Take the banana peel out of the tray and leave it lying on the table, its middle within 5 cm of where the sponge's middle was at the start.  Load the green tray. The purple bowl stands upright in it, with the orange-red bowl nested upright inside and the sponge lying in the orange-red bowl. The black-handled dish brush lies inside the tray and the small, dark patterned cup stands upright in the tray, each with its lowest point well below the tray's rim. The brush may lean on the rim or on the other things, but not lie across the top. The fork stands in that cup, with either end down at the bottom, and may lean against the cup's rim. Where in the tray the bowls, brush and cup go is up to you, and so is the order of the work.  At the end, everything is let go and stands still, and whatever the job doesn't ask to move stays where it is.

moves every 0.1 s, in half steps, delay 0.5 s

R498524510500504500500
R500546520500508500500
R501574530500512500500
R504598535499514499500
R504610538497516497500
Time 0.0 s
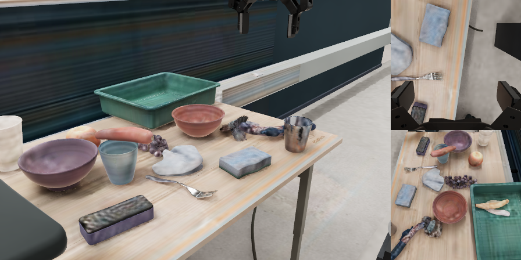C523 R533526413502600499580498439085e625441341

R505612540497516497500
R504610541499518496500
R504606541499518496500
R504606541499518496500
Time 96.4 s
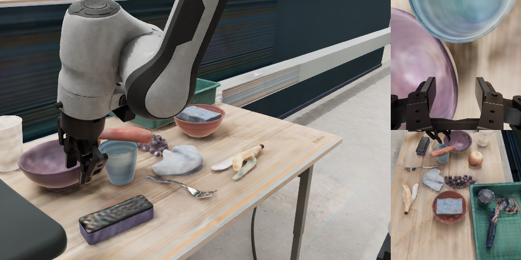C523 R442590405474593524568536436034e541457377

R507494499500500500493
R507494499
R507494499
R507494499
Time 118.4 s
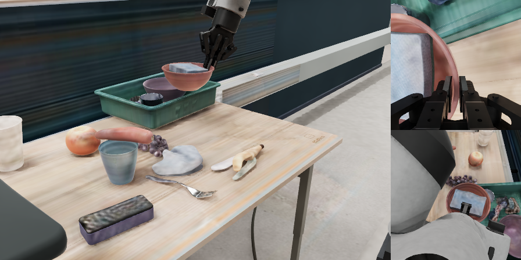C523 R510563509464591480581541541008e589462425

R452498586501562499492
R451498587503562497492
R451502587504560499492
R451506587504560499492
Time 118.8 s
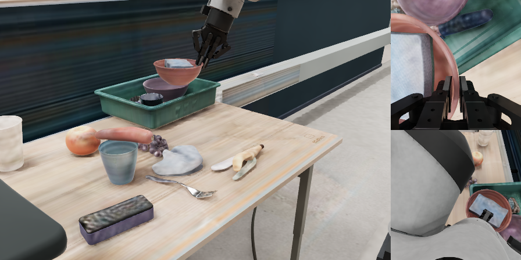C523 R505563520460591491590541516008e585466427

R458530577504552499492
R465550567504544499492
R475566546506528497492
R483572534506518497492
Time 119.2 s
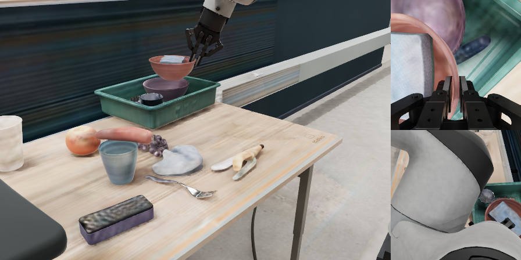C523 R500564531460592502591540488008e579471430

R486562520506512497492
R486548514507508499492
R487526513509508497492
R487512510509506497492
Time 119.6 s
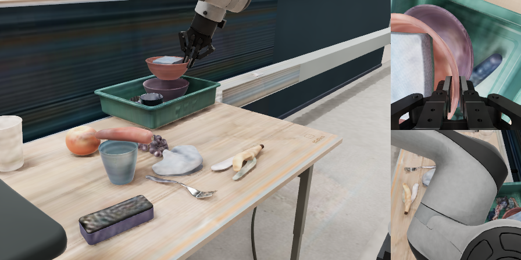C523 R495569539462592510586539467008e573479432

R487498510507506496492
R490490510507506496492
R491490511507506496492
R493490510507506496492
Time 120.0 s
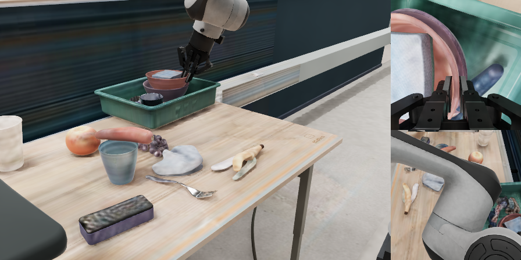C523 R494580541462592511584539464008e571486435

R494490511507506496492
R494490511507506496492
R494492508504504496492
R497494506
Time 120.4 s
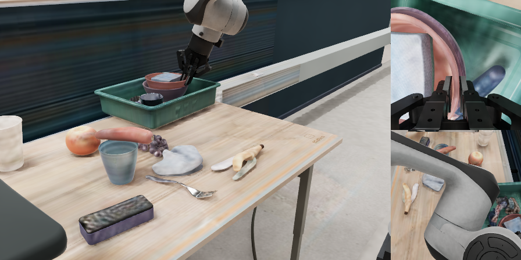C523 R493582541462592512584540464008e570487435

R500496503501502499517
R503498503501500499517
R504500501500500500517
R504500499500500500507
hold
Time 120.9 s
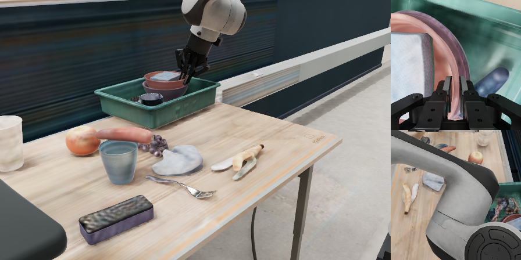C523 R492581542463592514584540463008e569487435

R503502497
R501502496
R501502496
R501502496
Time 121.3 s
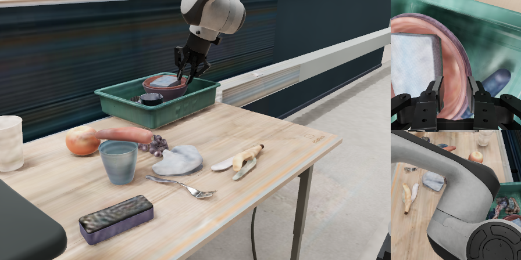C523 R492581542464592515584540463025e569487434

R501502496
R501502496
R510478493
R520452489
R523422483
R524398476499496499500
R518410444497488497500
R511432414496480493500
R506464388496472490500
R507486376497466489500
